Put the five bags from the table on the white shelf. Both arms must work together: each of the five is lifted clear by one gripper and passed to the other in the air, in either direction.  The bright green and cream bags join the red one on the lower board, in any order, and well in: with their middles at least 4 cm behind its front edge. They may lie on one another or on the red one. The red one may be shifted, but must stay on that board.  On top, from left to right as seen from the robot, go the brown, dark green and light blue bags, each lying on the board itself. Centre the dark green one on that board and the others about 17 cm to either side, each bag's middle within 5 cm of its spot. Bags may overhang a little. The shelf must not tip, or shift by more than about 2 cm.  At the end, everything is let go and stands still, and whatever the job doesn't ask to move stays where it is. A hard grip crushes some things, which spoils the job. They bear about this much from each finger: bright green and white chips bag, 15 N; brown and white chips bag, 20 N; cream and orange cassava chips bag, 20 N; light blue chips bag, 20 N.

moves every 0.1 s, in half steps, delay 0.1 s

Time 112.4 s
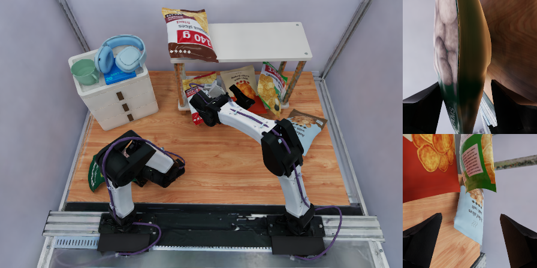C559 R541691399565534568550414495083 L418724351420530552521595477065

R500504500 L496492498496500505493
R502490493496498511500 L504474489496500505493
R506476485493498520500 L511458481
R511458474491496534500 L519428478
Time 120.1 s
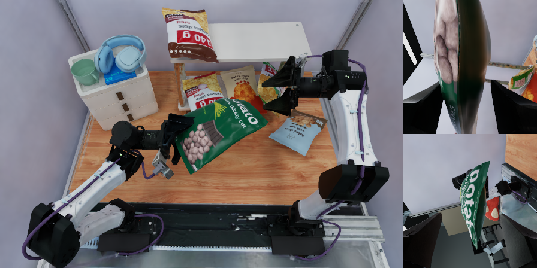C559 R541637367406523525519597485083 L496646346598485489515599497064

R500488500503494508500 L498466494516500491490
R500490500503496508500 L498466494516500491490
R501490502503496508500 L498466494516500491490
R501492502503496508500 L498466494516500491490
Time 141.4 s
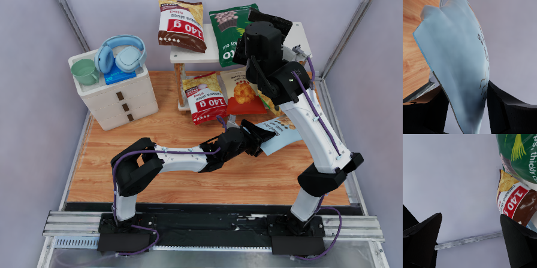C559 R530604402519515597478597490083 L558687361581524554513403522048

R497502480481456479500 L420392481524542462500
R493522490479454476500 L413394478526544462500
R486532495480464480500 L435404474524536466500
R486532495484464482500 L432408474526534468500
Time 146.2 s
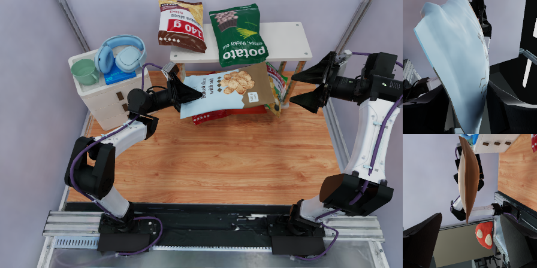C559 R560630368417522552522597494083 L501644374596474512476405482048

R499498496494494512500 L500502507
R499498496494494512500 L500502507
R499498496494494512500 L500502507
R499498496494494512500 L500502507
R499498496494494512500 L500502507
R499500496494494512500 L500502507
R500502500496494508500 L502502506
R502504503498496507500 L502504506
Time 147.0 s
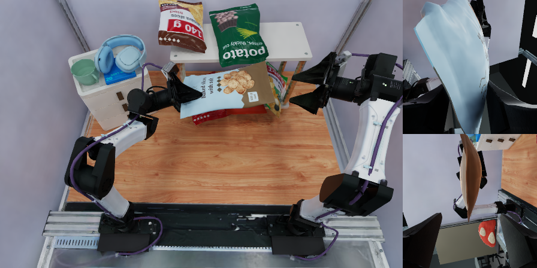C559 R560629367416520550518598493083 L501643374596474512476405482048

R502506506 L501504504
R502504506 L502504503
R502504506 L502504503
R502504506 L502504503
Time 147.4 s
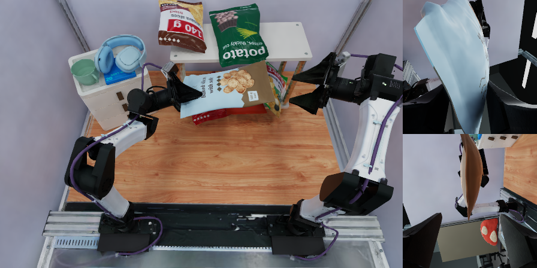C559 R560629367415519549517598492083 L501643374596473513476405482048

R502506506 L502504503
R488510514498494501500 L502504503
R474514522497488502500 L502504503
R453520534494480502500 L501506502
R438528545492476503500 L501506502
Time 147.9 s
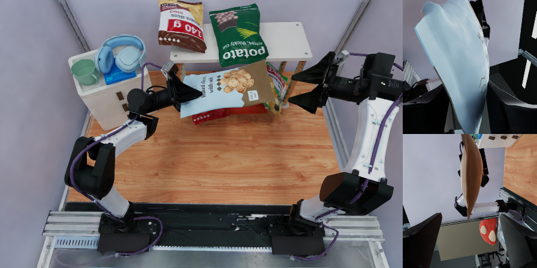C559 R558629367414518547517598494083 L501643375595473513476405482048

R436530544491478502500 L501506502
R439526542493484500500 L501506502
R440522536496488498500 L501506502
R444522535498490497500 L501506502
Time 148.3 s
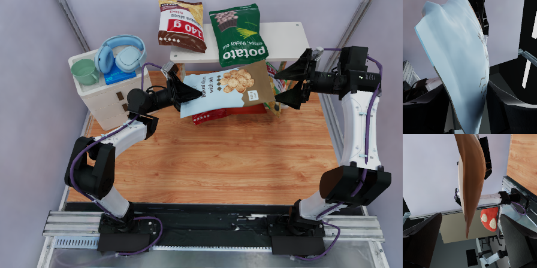C559 R547631371407517534516599494083 L501643375595473513476405482048

R458522534498494497500 L501506502
R467524536 L501506502
R471526535495500496500 L501506502
R474524532495500496500 L501506502
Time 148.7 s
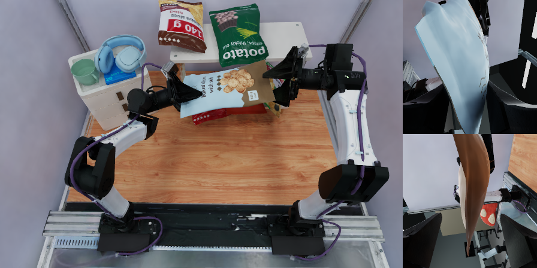C559 R541632373405517528516599495083 L501643375595473513476405482048

R473520528
R476520528498502497500
R478518527
R478520524498502497500
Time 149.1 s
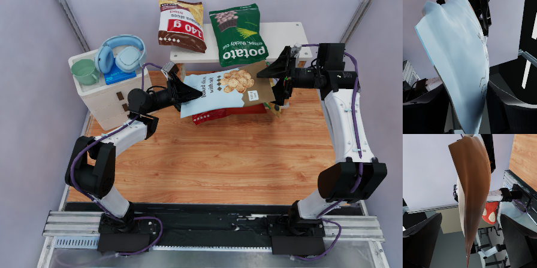C559 R537633374405517525516599495083 L501644375596473513476405482048

R481518525
R478520524496502495500
R481522525496502495500
R487522525496502495500
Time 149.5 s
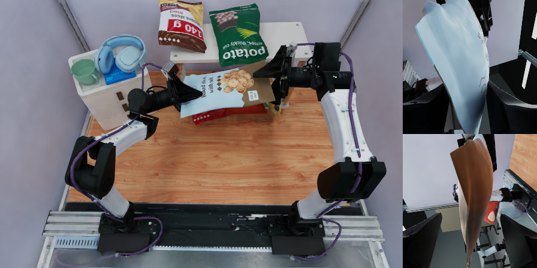C559 R534633374404516523516599496083 L501644375596473513476405482048

R491518524496504495500
R494514522499506496500
R493510518499506496500
R495508516499504496494
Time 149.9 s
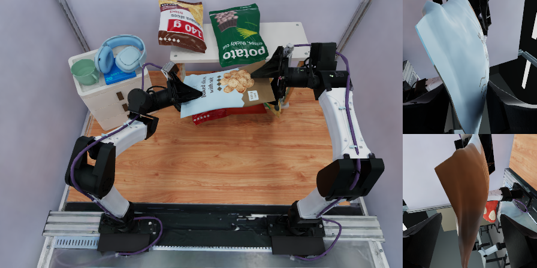C559 R534635375404517523516599494083 L501644375596473513476405482048

R495510516499504496494
R494510515499504496488
R494508515499504496488
R494508515499504496488
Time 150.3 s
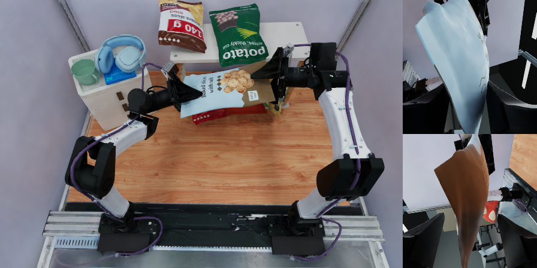C559 R534635376404517523516599494073 L501644375596473513476405482048

R494508515500504497488
R494508515499504496488
R494508515500504497488
R494508512500504497488 L502504499
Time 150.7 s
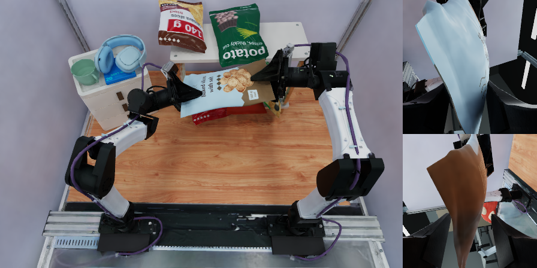C559 R534635376404518523517598494056 L501643375595473514475405482048

R494506512500502497488 L502506499
R493506510500502497488 L500506497
R493504510500502497488 L500506497
R493506510499502498488 L500506497
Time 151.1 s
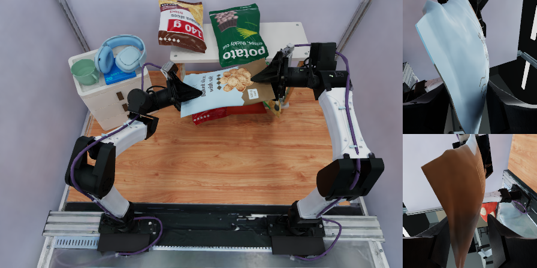C559 R534635376405518524517598494045 L501643375595472514475405482048

R493504510500502497488 L500504497
R494506512500502497488 L500504497
R494506512502502499494 L500504497
R493506510500502497494 L500504497
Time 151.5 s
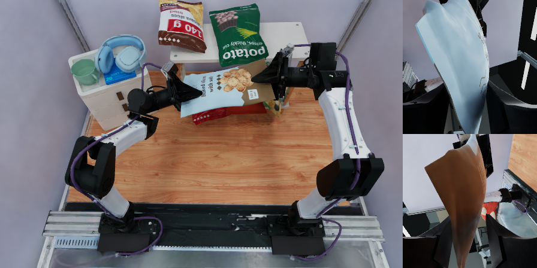C559 R534635376405518524517598494042 L501643375595473514475405483047

R494506512500502497494 L500504497
R494506512502502499504 L500504497
R493506510 L500504497
R493506510 L500504497
R494506512 L500504497
R494506512 L500504497
R493506510 L500504497
R493506510 L500504497
R494506509 L500504497
R494506509 L500504497
R494506509
R493506510
R494506509
R494506509
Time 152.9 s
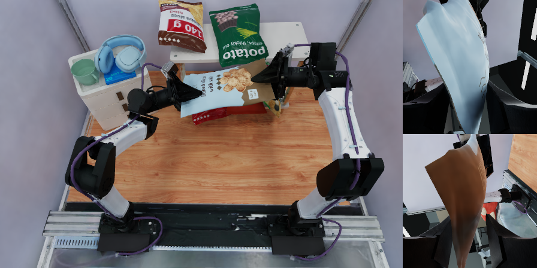C559 R534635376404518524517598494042 L501643375595473514475405482047

R494506509
R494506509
R494506509
R494506509
R494506509
R496504508
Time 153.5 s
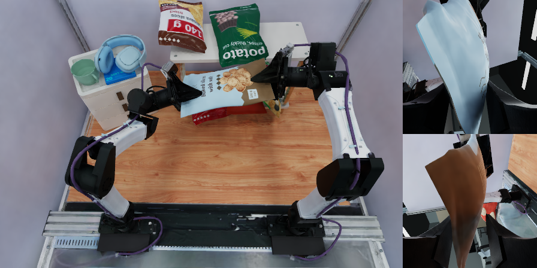C559 R534635376404518524517598494042 L501643375595473514475405482047

R498504507
R498504507
R498504504
R498504504
R498504504
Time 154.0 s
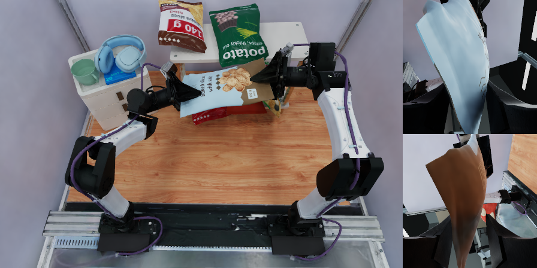C559 R533636377405518524517598494042 L500644376595473514476405482047

R498502504
R498502504
R498502504 L502498499500500500536
R498502504 L502498499500500500536
L502498499500500500527
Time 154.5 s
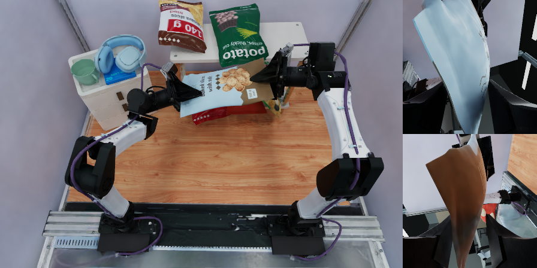C559 R533636377405518525517598494042 L500644375596474513476404483068

L501494502
L500494503
L500492503
L500492503
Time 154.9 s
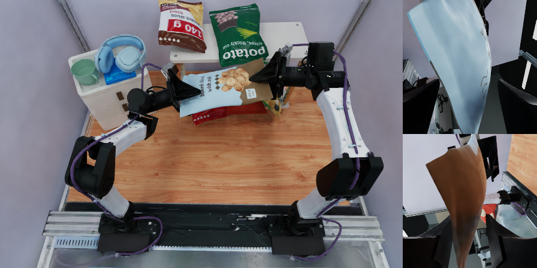C559 R533636378405518525517598494042 L500645375596475513477404484082

L477500500500492497500
L452506496500484497500
L427512493503478498500
L407500491509472496500
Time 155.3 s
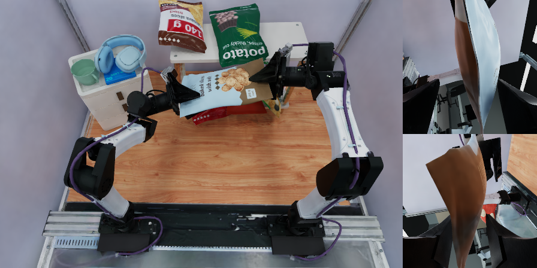C559 R533636378405518525517598494042 L498649375596477516479403488082

L407490488515472493500
R510482497502506499500 L411494485514472495500
R520468500503512498500 L413498486512474496500
R524458499505516496500 L420498488509476496500
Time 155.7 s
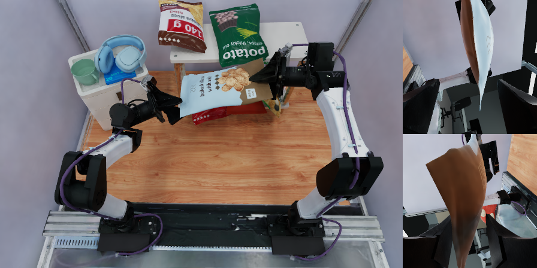C559 R533636378405519525518598494042 L484652373593477529481403483082

R536434500508528494500 L434490495514472502500
R546418500511538494500 L448486502518468507500
R541422494509536496500 L466484506516470508500
R544412492511542494500 L467488520516464511500
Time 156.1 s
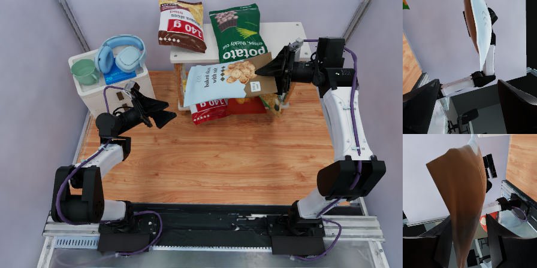C559 R537632380408520533519598492042 L474653372589477539485404478082

R545404493511546494500 L464496538511454511500
R550404502509552498500 L458500557510444513500
R554408509507558500500 L457498566510438513500
R555416516505560504500 L460494576511438514500
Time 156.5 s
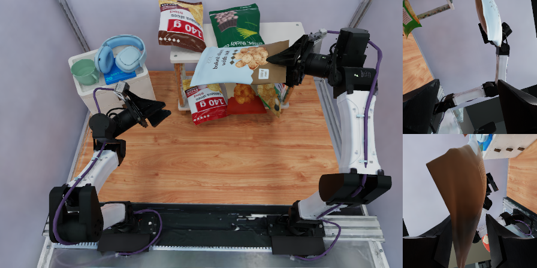C559 R544620381418521554520598492042 L470651373583479551497406467082

R555416523505560506500 L459492584511436517500
R557422532506562511500 L463480594513436520500
R559422538507562512500 L466460597519436521500
R554430534511556511500 L474444591520444520500
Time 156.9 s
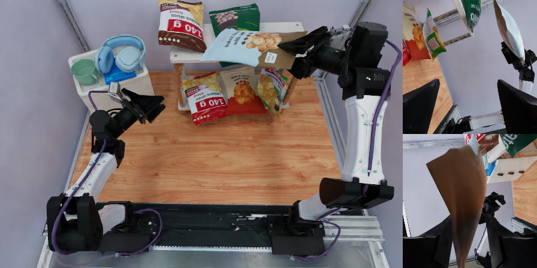C559 R550613386434521572514598484042 L466654383569486571514407467082

R547428529516548511500 L478446587519450518500
R543432527517542509500 L478454587515456516500
R540434522519538508500 L480460586511458514500
R540430530520540510500 L484452591511460517500
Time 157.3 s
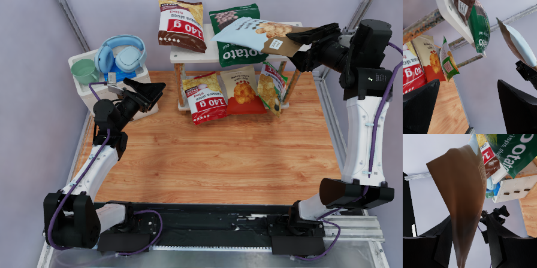C559 R556610391448521583507598480042 L465650392558487581528411465082

R543426540523544513500 L487440598513460517500
R541428537521542511500 L488438587515466516500
R542432548524546515500 L488444583515468516500
R546436560523550517500 L488450577513470517500
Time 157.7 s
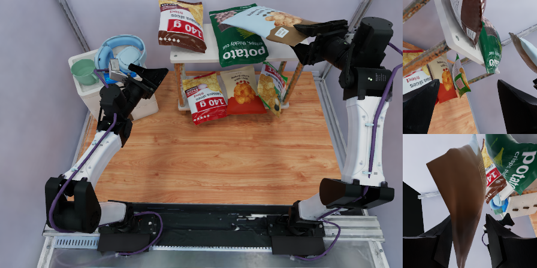C559 R561607397463518591498598480042 L465647405546490588542415469082

R552444571525556519500 L491448567514476515500
R558450579523560520500 L490450556513480510500
R563464583523562520500 L487458535512484506500
R566474583521564521500 L490462523511488501500
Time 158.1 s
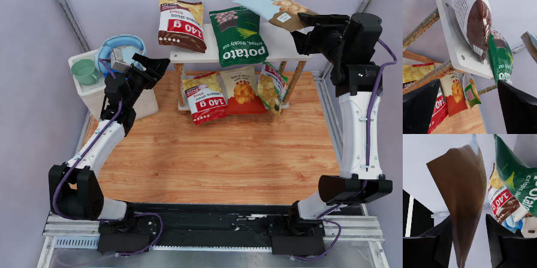C559 R565605407482513597488598484042 L465645413540492592552419471082

R564490580519558518500 L491460514512490499500
R563502575515550516500 L494458512512492499500
R556506563513542513500 L494458512510494497500
R551514560509534511500 L496458511510494497500
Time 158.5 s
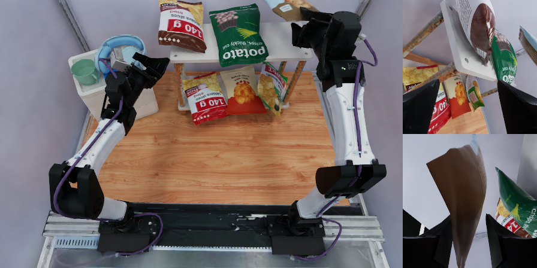C559 R571610419503513599478597488042 L464645414538493592554420472082

R540516552507526510500 L496456511512494496500
R529504538509520508500 L496454511512494496500
R526502533508516507500 L496454511512494496500
R523496527509514506500 L496456511512494496500
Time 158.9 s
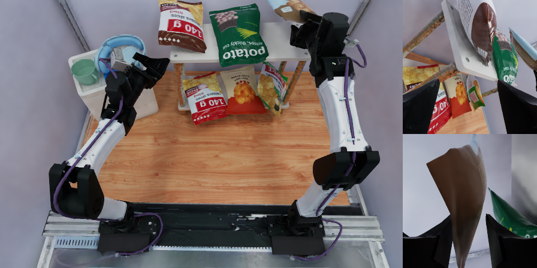C559 R575618427512518598474595486042 L464646414538494592554420473082

R524492525511514504500 L496454511512494496500
R521482517512512503500 L496454511512494496500
R519478515512512503500 L496454511512494496500
R519476511514510502500 L496454511512496496500
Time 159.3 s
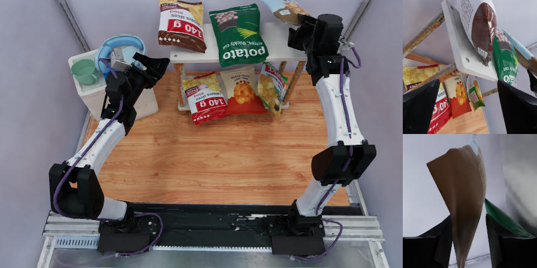C559 R576623431513522597472594483042 L464646414537494593554420473082

R519476511514510502500 L496454511512496496500
R517476512514510502500 L494460509512496496500
R516474511514510502500 L496470508510496497500
R517480512511510501500 L496472508508496497500
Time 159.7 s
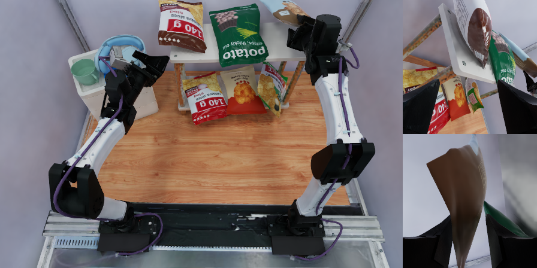C559 R576625432513522597471594482042 L464644415537492593554421472082

R517482512511510501500 L496472508508496497500
R517478509513510500500 L496472508508496497500
R518472507513508500500 L496472508509496498500
R518466504514508499500 L496472508509496498500
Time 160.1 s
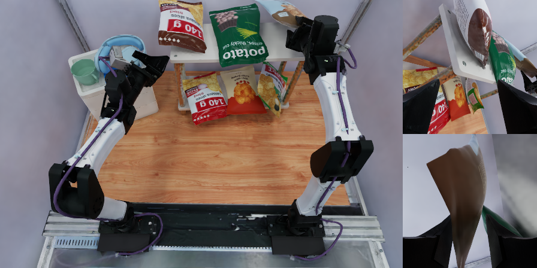C559 R576627434514524596470593481042 L464643415537492593554421472082

R517466502514508499500 L496474505508498497500
R517466502514508499500 L498476504508498497500
R517464502514508499500 L498476504508498497500
R517464502514508499500 L498478504508498497500
R517464502514508499500 L498476504508498497500
R517464502514508499500 L498478504508498497500
R517464502514508499500 L498476504508498497500
R517464502514508499500 L498476504508498497500
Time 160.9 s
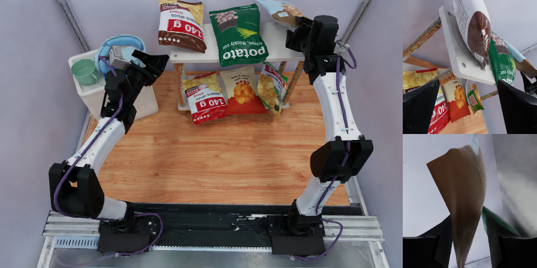C559 R576627434514524596470594481042 L464643415536492593554421472082

R516470501513508500500 L498478504508498497500
R510478500508506501500 L498476504508498497500
R506484498506504501500 L498476504508498497500
R504488499 L498476504508498497500
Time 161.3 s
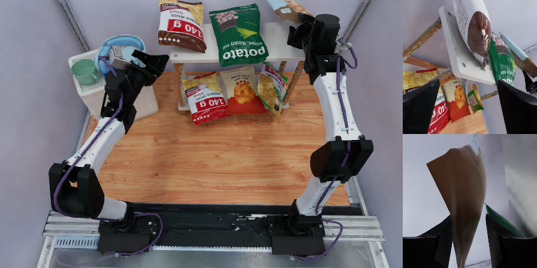C559 R577624435516519597470594486042 L464643415536492593554421472082

R503490498 L498476504508498497500
R503488498 L498476504508498497500
R503490498 L500478503508498497500
R503490498 L498482501506500498500
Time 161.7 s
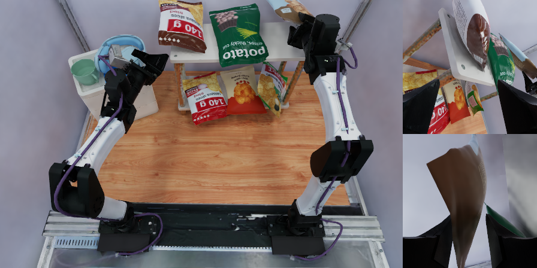C559 R578624435517519597470594486042 L464642416536491593554421471082

R503490498 L500488500
R503490498 L500494500
R503490498
R503490498
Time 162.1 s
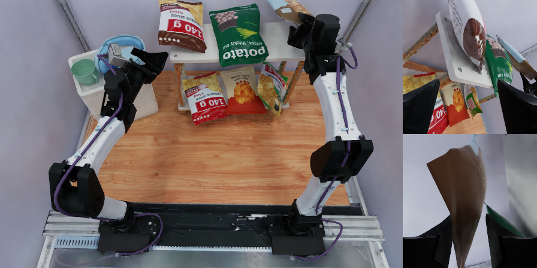C559 R578624435517519597470594487042 L464640416535488593554421470082

R502490499
R502492499
R502492499
R500492497
R500494497
R500494497
R499502496
R500514493
R497530490
